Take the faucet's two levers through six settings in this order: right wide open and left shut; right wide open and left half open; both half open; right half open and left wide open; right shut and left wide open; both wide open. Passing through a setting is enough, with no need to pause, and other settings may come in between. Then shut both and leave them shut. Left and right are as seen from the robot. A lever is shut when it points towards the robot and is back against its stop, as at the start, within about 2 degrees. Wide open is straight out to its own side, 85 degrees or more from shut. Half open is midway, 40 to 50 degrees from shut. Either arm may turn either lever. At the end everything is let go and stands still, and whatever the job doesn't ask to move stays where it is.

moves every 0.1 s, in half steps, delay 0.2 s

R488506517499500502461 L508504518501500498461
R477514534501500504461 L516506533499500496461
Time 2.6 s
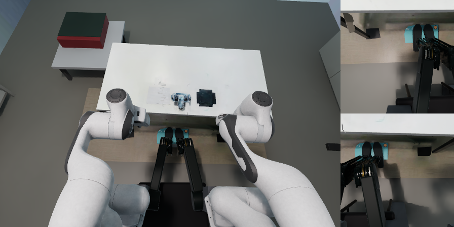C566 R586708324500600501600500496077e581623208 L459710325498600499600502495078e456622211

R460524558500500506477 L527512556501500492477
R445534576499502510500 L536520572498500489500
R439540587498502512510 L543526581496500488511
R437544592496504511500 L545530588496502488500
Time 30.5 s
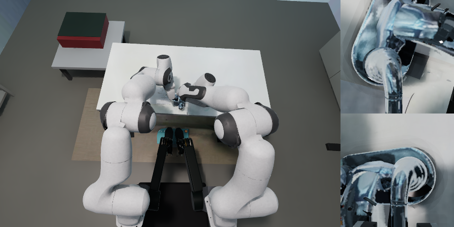C566 R538767393468595505594532488044e574644302 L506768399513594469536467413012e468661315

R589424477495492496511 L517500476504452501490
R590424468495494496500 L517500476504452501490
R587426465496494494500 L518500479504452501490
R563444465496496494500 L516500480504464501490
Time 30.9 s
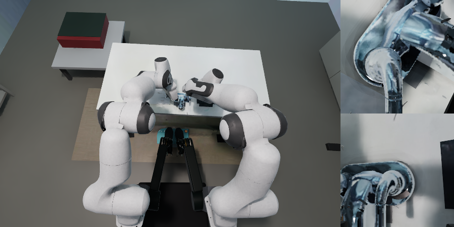C566 R549758394467594505594533490076e578640298 L508768397518594473553467422011e467657313

R561444465494496494500 L517500481504460501490
R564440463493496495500 L521500482504454501490
R559446466493496495500 L521500482504456501490
R558448468493496495500 L523500483504452501490
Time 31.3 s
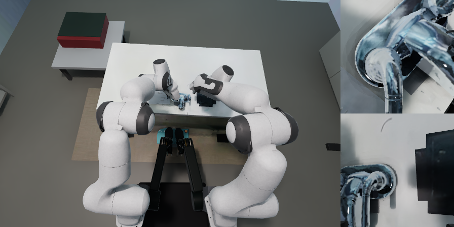C566 R557751393467594506594533490076e581636294 L509768396522594475564467431011e467655312

R551452469494496494500 L528500482505446504490
R536466470494496494500 L529500483505440504490
R523476472496496494500 L531500484505436504490
R513486471494496494500 L534500487505434504490
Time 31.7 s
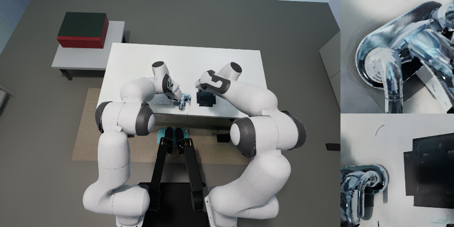C566 R565744393467594505594533490076e583633290 L511768394527594481579467449011e468653310

R510492472494496494500 L534500489506434502490
R509492474493496495500 L532498492506440502490
R509492476493496495500 L530498494506446502490
R509490476496496494500 L527498495506454502490
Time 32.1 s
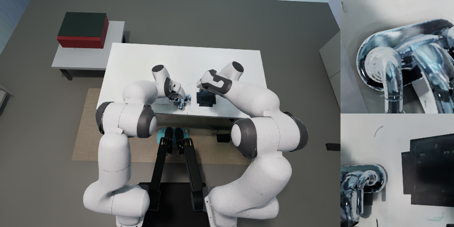C566 R565744392467594505594533491076e583632289 L514768393531595489591467475011e469650308

R509490476496496494500 L527498497506460502490
R508490477496496494500 L524498498506466502490
R508490477496498494500 L522498499508470503490
R510490478496498494500 L520498499508476503490
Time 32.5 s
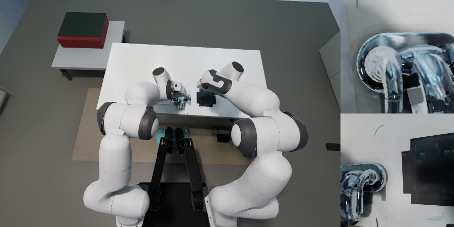C566 R565744392467594505594533491076e583632289 L516768393532595494594468490011e471649307

R510490478496498494500 L519498500508480503490
R508490477496498494500 L513498498506486502521
R508490477496498494500 L509498499506488500521
R510490478496498494500 L501482498504494499520
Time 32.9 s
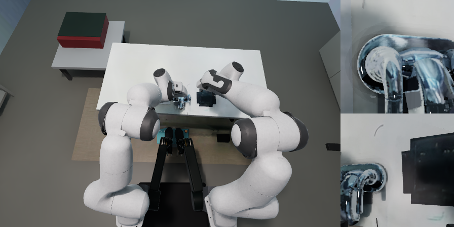C566 R565744392467594505594533491076e583632289 L516768393531595496595469497012e472648306

R510490478496498494500 L489466494502500501500
R508490477496498494500 L479444493502504501540
R508490477496498494500 L474430491502506501540
R510490478496498494500 L473426486500508500533
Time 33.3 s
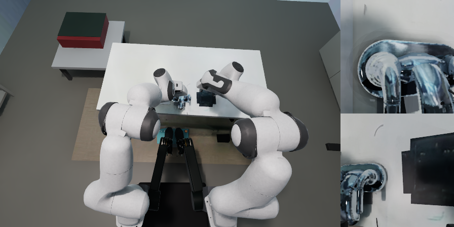C566 R565744392467594505594533491076e583632289 L516766395531595499595469498045e472647305

R510490478496498494500 L473434480497508501511
R510490478496498494500 L477446475497506501500
R510490478496498494500 L480458472497506503500
R510490478496498494500 L483468471
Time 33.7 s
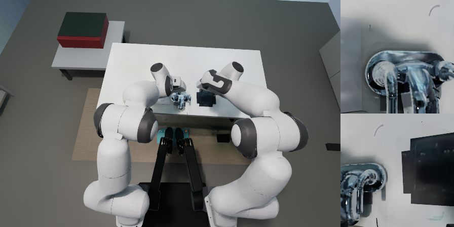C566 R565744392467594505594533491076e583632289 L513756397532595500595468495075e470643302

R507490479495498496500 L485474469
R503490484 L485476471
R501494490 L485476471
R498498495 L485474471
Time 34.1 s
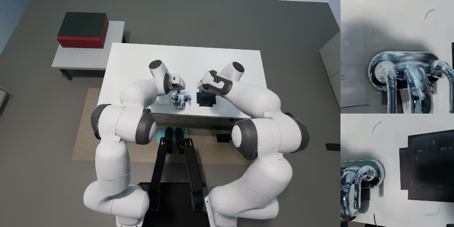C566 R566743390468595503594532492076e583631288 L512752397532595499595468494075e470641301

R499500497 L485478471
L487482472
L489488471
L491492471
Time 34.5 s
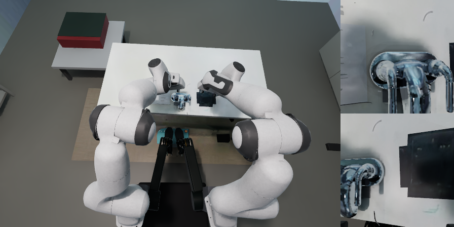C566 R566742389469595503595532492076e583630287 L511750397532595499595468494075e469640300

L491496471
L491496471
L491496471
L492494474
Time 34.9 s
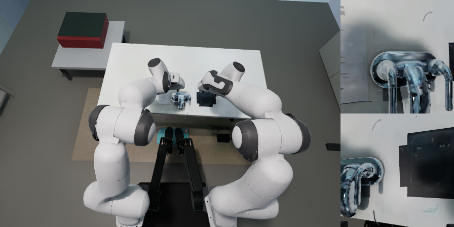C566 R567742389469595503595531492076e583630287 L511750397532595499595468494075e469640299

L492494474
L494492476
L494494481
L494494481
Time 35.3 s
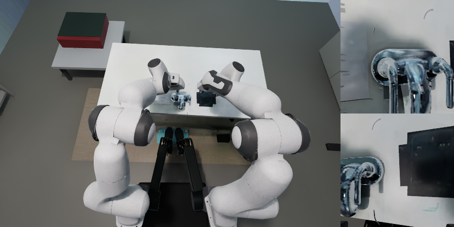C566 R566742389469595502595531491076e583630287 L511750396532595499595468494075e469639299

L493496483
L493496483
L495496483
L495496483
L495496483
L495496483
L495496483
L495494485
L498496489
L498496493
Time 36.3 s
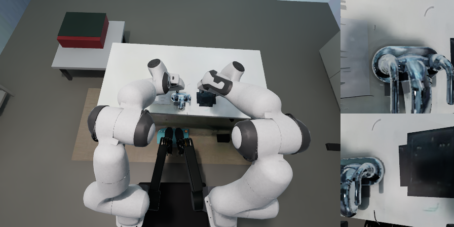C566 R566742389469595503595531491076e583630287 L510749394531595498595469494075e469639298

hold
hold
hold
hold
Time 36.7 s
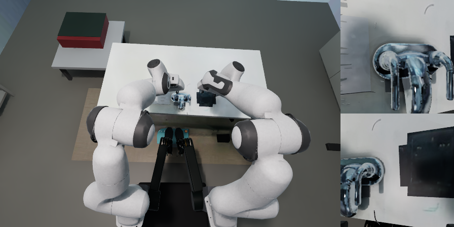C566 R566742389469595503595531491076e583630287 L510749393531595498595469494075e469638297

hold
hold
hold
hold
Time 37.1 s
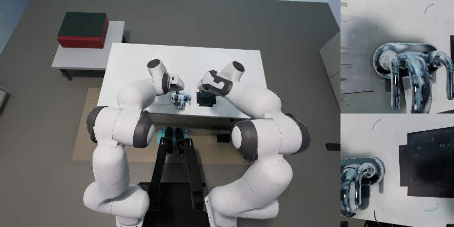C566 R566742389469595503595531491076e583630287 L510749393531595498595469494075e469638297

hold
hold
hold
hold
